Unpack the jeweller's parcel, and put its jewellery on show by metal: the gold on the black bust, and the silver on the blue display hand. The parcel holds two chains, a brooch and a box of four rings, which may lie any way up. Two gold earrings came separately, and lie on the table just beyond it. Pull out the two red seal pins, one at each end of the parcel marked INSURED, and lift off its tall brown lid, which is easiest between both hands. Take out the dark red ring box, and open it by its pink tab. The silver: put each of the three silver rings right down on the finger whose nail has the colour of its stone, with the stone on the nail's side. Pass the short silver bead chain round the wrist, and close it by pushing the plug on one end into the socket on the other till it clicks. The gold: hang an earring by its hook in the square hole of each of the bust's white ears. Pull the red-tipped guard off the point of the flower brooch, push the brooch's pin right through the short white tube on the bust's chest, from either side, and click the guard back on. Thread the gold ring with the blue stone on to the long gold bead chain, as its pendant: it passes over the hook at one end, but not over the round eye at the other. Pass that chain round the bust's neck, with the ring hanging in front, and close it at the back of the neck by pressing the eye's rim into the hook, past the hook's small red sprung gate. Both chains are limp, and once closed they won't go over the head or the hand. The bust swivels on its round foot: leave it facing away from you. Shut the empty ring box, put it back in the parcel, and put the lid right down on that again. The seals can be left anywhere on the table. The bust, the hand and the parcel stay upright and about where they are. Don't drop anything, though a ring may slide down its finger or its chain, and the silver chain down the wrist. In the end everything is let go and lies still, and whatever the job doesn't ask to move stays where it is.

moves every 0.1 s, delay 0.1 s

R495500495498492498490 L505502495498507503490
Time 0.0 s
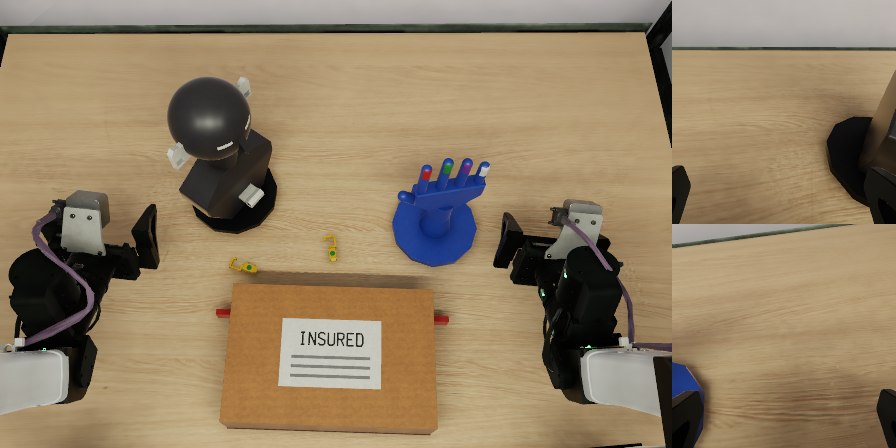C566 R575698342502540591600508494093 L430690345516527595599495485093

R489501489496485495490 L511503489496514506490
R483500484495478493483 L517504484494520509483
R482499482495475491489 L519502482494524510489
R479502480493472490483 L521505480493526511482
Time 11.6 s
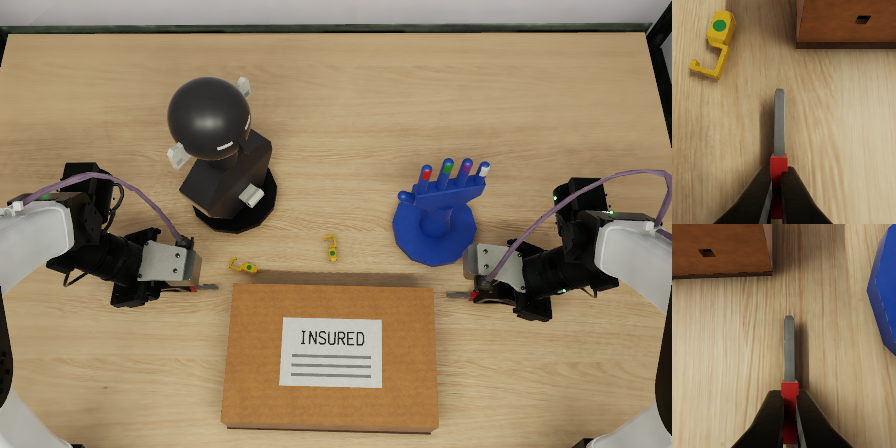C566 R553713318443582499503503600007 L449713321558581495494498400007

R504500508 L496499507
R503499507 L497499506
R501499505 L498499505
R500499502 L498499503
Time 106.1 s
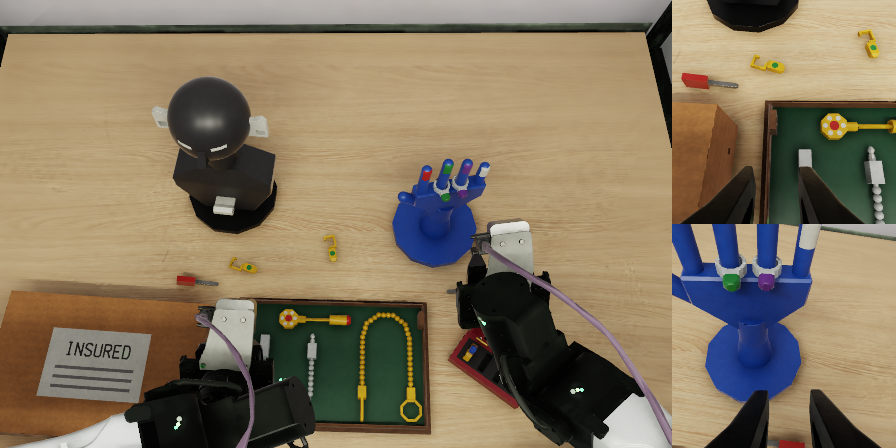C566 R550681323497554584599487512022 L473690298502570571600501496025

R504519469474477491500
R505518468474477492500
R504517467475476493500
R505516467475476494500
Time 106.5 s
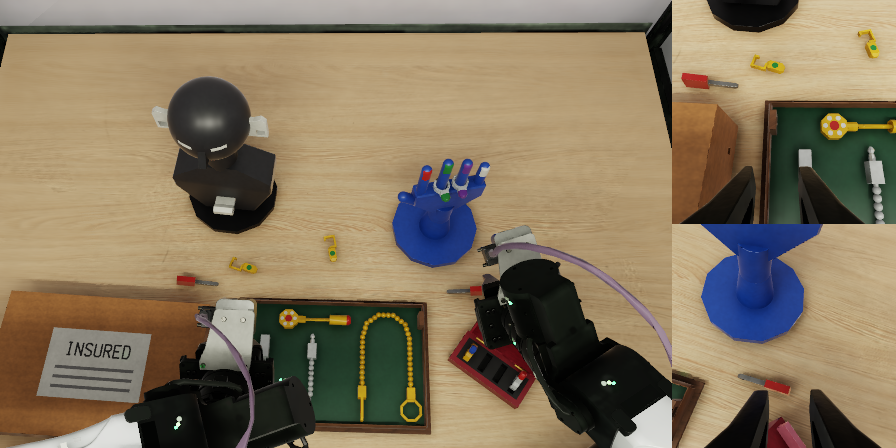C566 R555687315491575566594484531022 L473690298502570571600501496025

R505515467475476494500
R504514467476476495500
R504513466476476495500
R505515465475476495500
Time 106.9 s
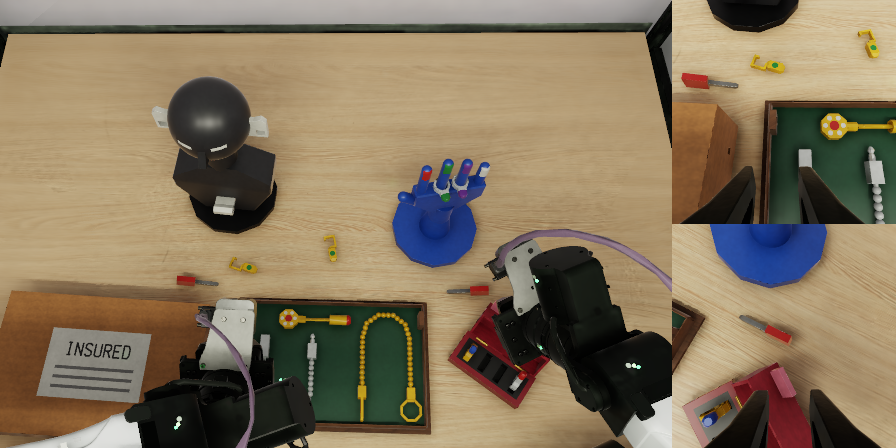C566 R559691309488587547587487547022 L473690298502570571600501496025

R506513465475476496500
R506511466476476496500
R505510467477478497500
R504508470480480498500
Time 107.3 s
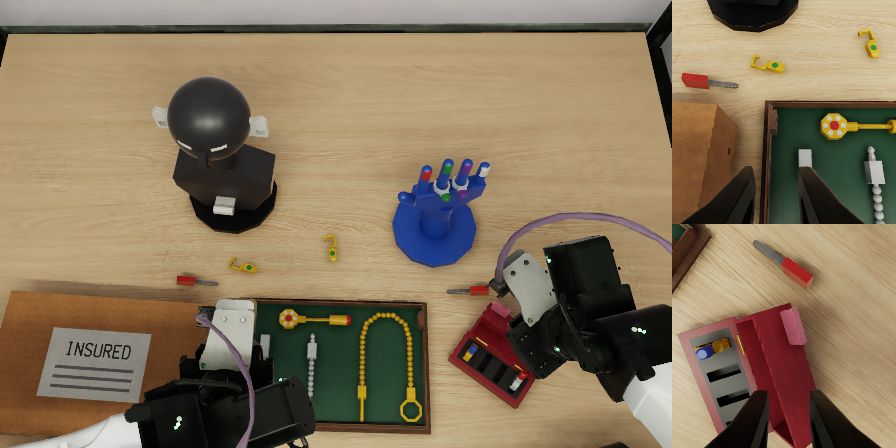C566 R563696301490597523578494563022 L473690298502570571600501496025

R503505473483482499500
R500501480488486501500
R499499482489488502500
R498499484490490502500
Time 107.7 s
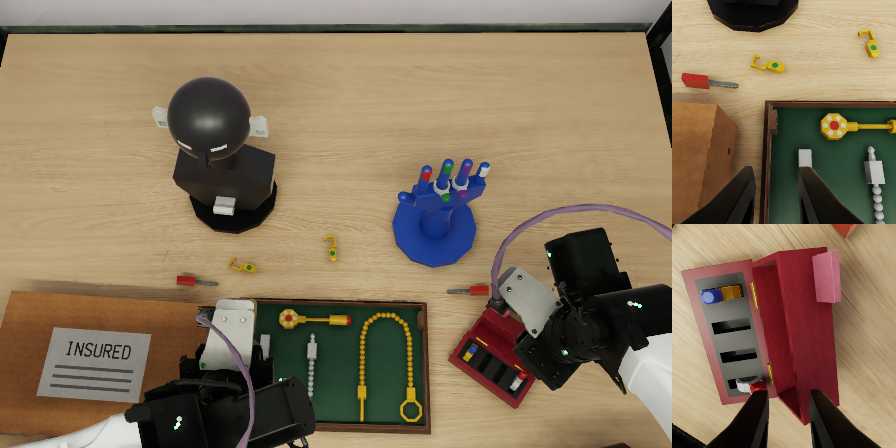C566 R565698296492599509570499571022 L473690298502570571600501496025

R499499484490491502500
R499500484490491502500
R500500484490491502500
R500499485490492502500
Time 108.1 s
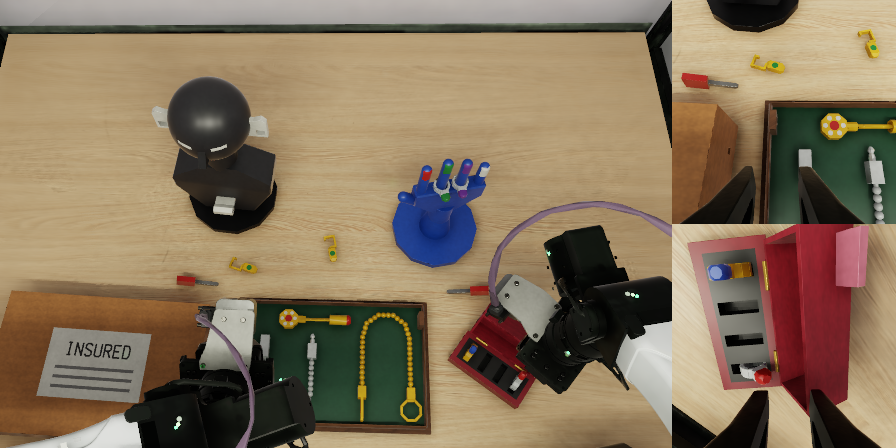C566 R566699294493600503566502575022 L473690298502570571600501496025

R499498488492494502500
R497497490494495503500
R497496492496496503500
R497495492496497503500
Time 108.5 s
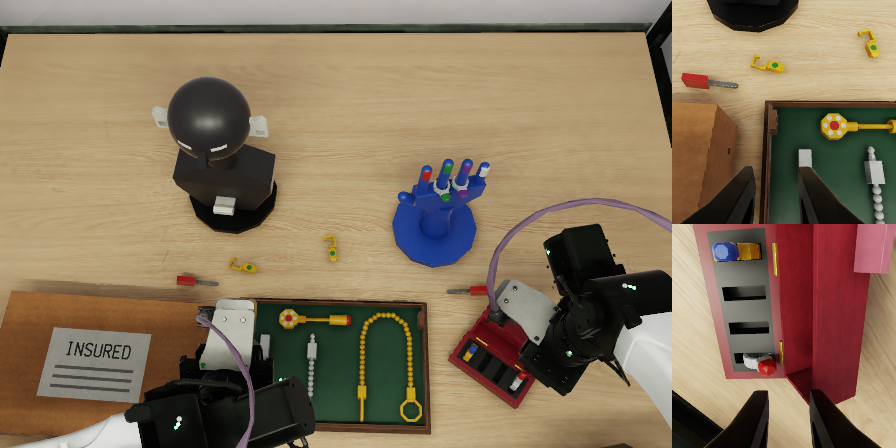C566 R567700293494600499563505577022 L473690298502570571600501496025

R497495492496497503500
R496495492496497503500
R496496493497498503500
R496498494497499503500
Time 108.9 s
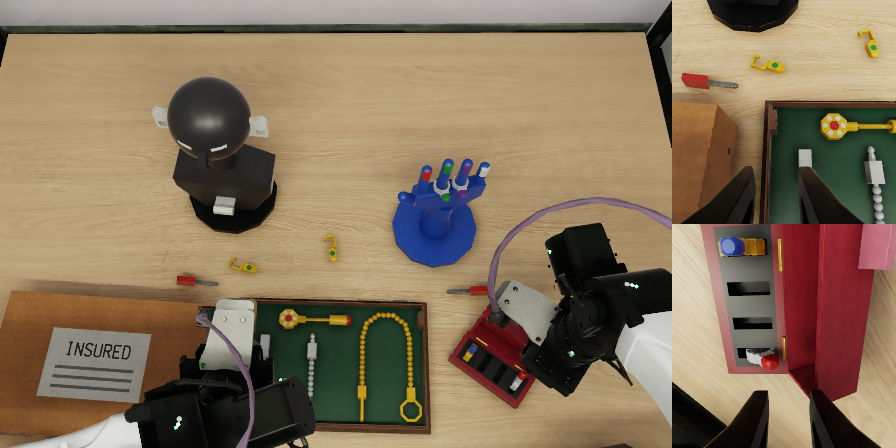C566 R567699292493600497562507578022 L473690298502570571600501496025

R497499496
R498499499
hold
hold
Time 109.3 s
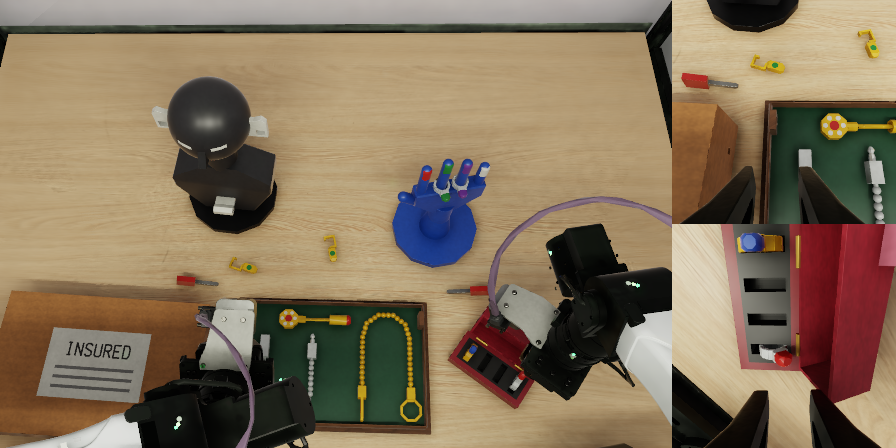C566 R566699291491599495561510578022 L473690298502570571600501496025

hold
hold
R500508501497500499500
R498514501494499499500
R497519500492499498500
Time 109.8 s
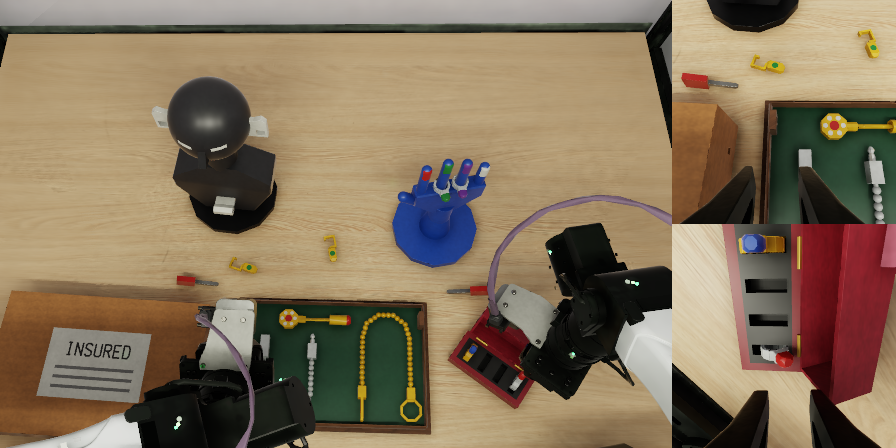C566 R566700290491599491561513578022 L473690298502570571600501496025

R496520501492499498500
R497514502496499499500
R497513500496499499500
R497511500497499499500
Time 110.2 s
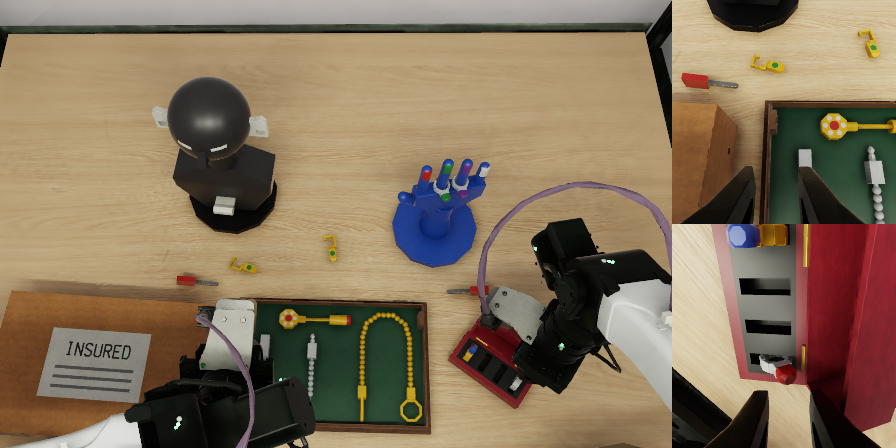C566 R566704290493598482561518577022 L473690298502570571600501496025

R496512498496499499500
R496512498495499499500
R496512497496499500500
R497512497496500500500
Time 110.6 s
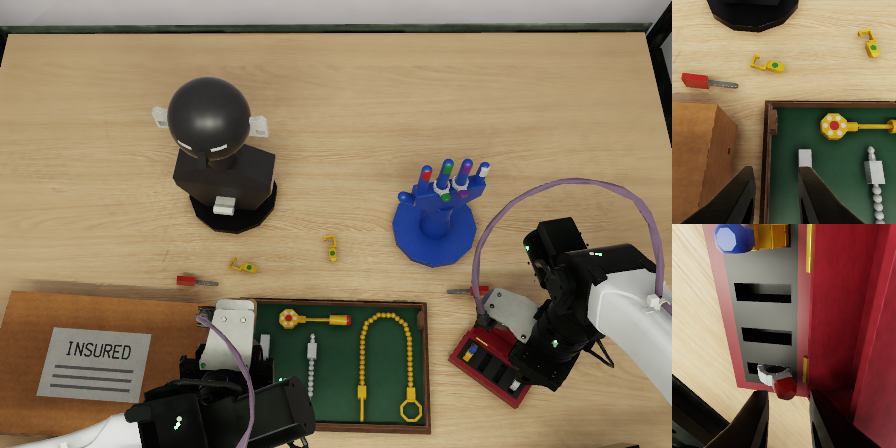C566 R566707290493597478561522576022 L473690298502570571600501496025

R497510498497500500500
R498508498
R498506499
R499505500
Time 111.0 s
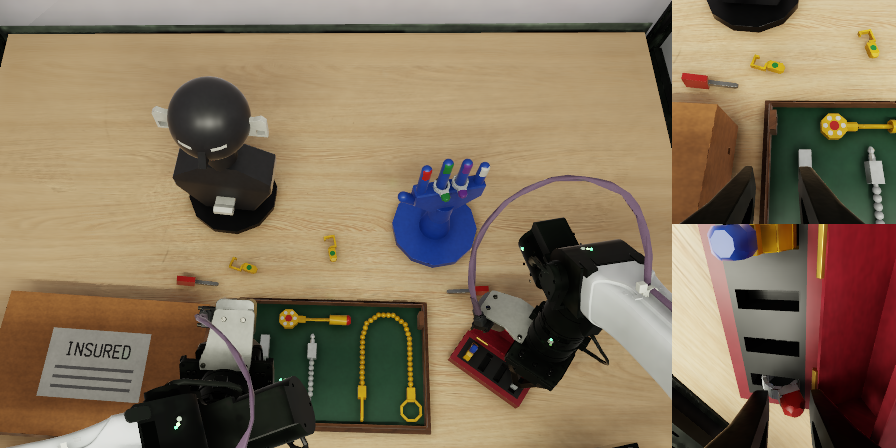C566 R565709289493596474561525575022 L473690298502570571600501496025

R499504500
R499504499
R500504499
R500504498
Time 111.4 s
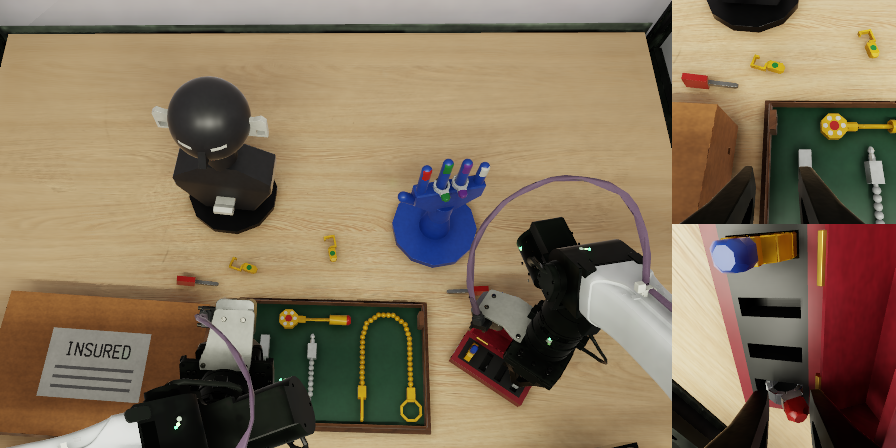C566 R564709290493596475560525576022 L473690298502570571600501496025

R501503497
R501501498
R502500498
R501500499
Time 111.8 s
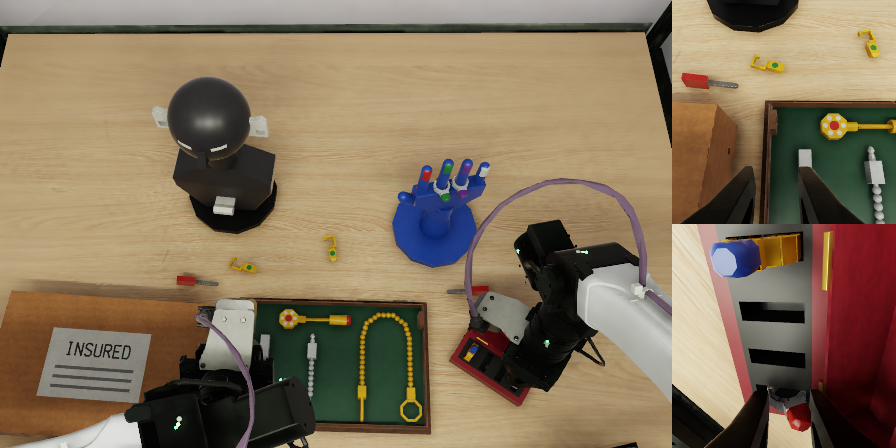C566 R564710290493596475560524576022 L473690298502570571600501496025

hold
R501500499499500499478
R501500499499500499478
R501500499499499499488
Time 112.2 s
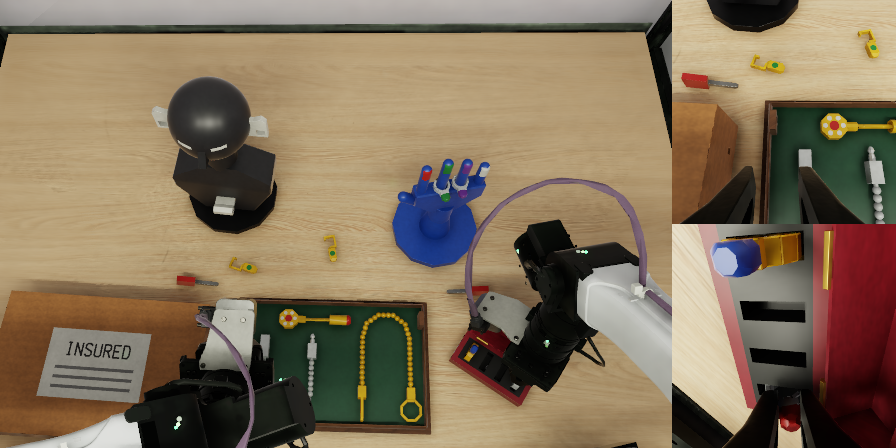C566 R564710289493596474561525576012 L473690298502570571600501496025

R501500500500499499489
R501500500500499499489
R501500500500499499489
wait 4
R501489500505500500490
R501477501510500501490
R499464504517502503490
R495455505522504506490
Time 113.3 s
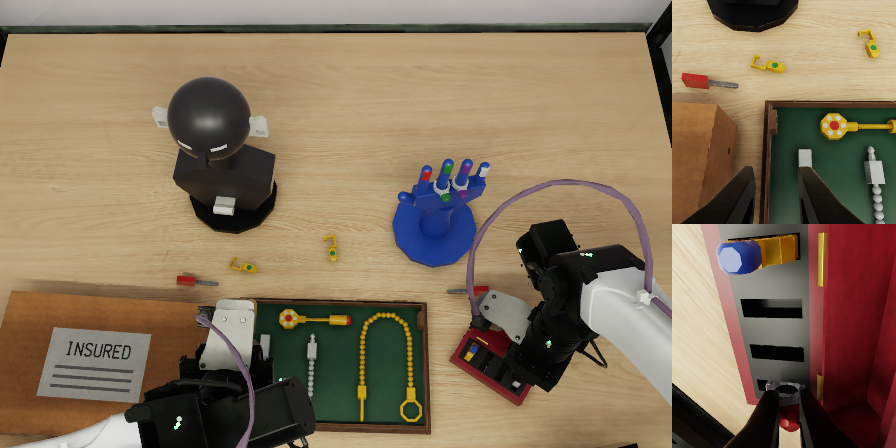C566 R565707290493598480561520577011 L473690298502570571600501496025

R489459510522507508490
R484465514520509511490
R479471519519511513490
R476473524520511514490
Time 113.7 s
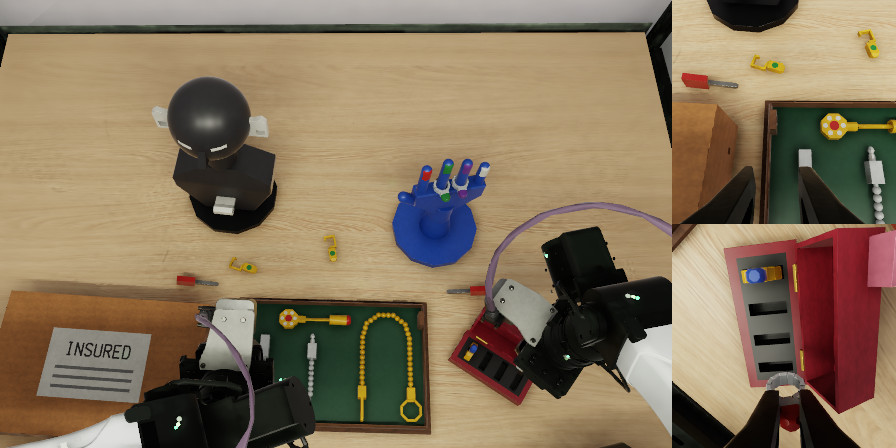C566 R563696293486599505566506575011 L473690298502570571600501496025

R474471529523512515490
R474470532525512516490
R475471533525513516490
R475471533525513516490
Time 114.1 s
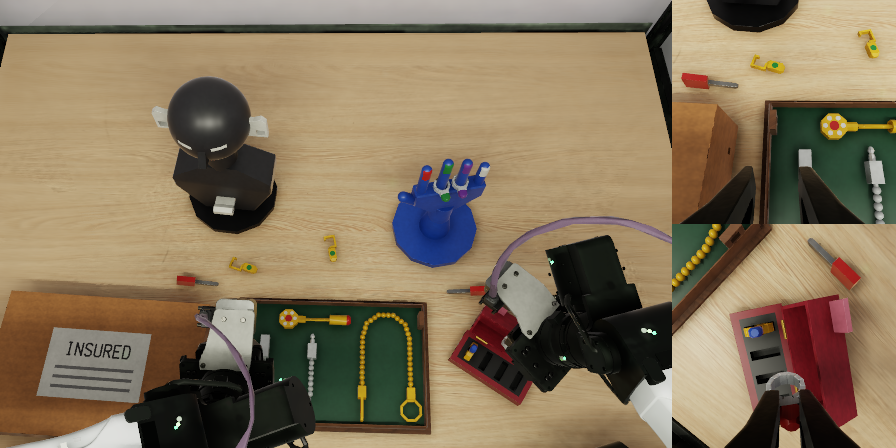C566 R557690299478594527573498568011 L473690298502570571600501496025

R475470534526513516490
R476468536527513516490
R478466537528514515490
R479463539529515515490
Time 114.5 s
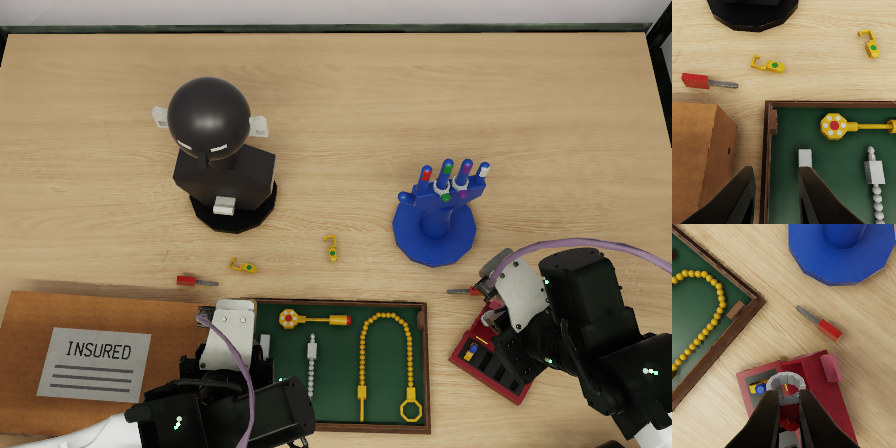C566 R550685305470583547580495560011 L473690298502570571600501496025

R479461539530515515490
R480458540531516516490
R481456540532516517490
R481453540532516518490
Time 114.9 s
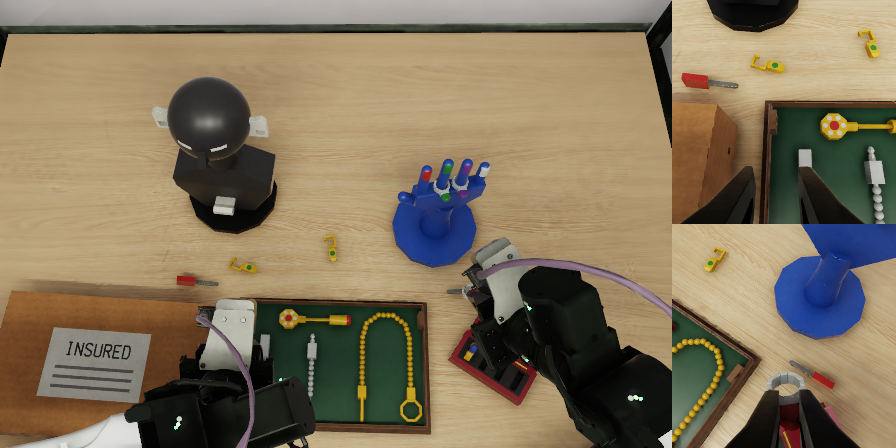C566 R544680312469569565586491550011 L473690298502570571600501496025

R482450540533517518490
R482448539533517519490
R483446538534517519490
R484447537533517519490
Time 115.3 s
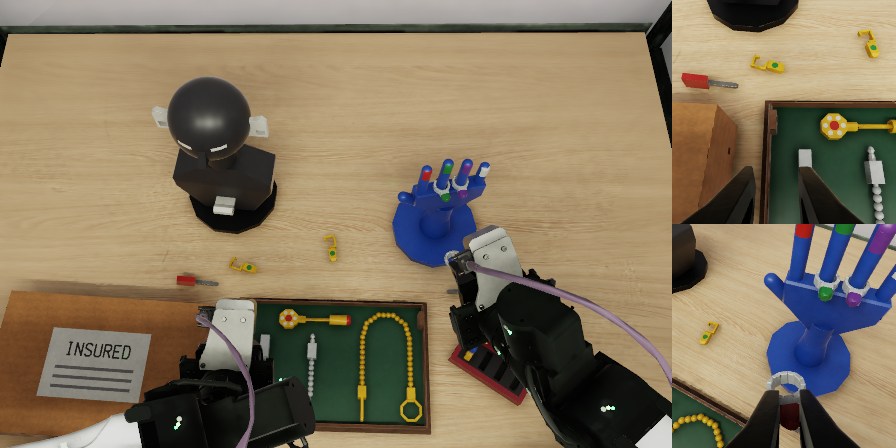C566 R538674320471548582592490538011 L473690298502570571600501496025

R485444535534517520490
R485440534535516521490
R492446525528513519490
R498452516522509516490
